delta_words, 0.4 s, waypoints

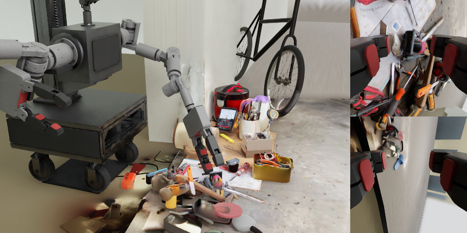R -423 493 1345, 88 36 -29, 35 -93 -11, 106. L 181 844 1624, 34 76 -55, 28 -64 -71, 106. Camera 904, 0 34 94, 100 0 0

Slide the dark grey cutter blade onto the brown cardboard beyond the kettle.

L right 6 away 7 tipright 1
